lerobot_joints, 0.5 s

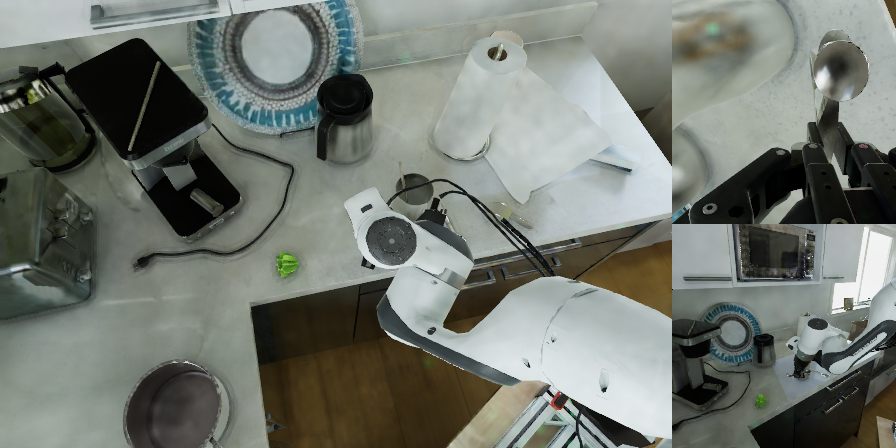R joints -8 -3 -2 -138 -36 155 -11, 561 -113 83, 32 -30 -90, -45 79 -42, 15. Camera 305 210 930, 35 -29 -89, -65 -76 -1
{"j1.pos": -7.9, "j2.pos": -2.6, "j3.pos": -1.7, "j4.pos": -137.9, "j5.pos": -36.0, "j6.pos": 155.3, "j7.pos": -10.8, "grip.pos": 17}

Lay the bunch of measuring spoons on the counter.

{"j1.pos": -10.5, "j2.pos": 1.8, "j3.pos": -4.1, "j4.pos": -139.8, "j5.pos": -46.7, "j6.pos": 163.7, "j7.pos": -2.9, "grip.pos": 0}
